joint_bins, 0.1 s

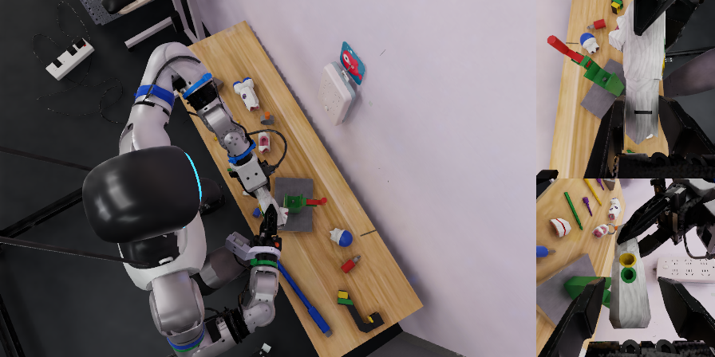R joints 3 -24 6 -11 -59 -54 21, 200 -4 173, 34 90 -27, 24 20 95, 58. L joints -66 73 -91 -34 -51 19 -5, 200 58 159, 21 -63 -75, -98 -18 -13, 32. Camera 148 -161 1067, 8 26 -96, 95 -30 0

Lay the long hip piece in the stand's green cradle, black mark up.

125 131 130 130 125 130 128 184 128 128 128 128 128 128 128 0
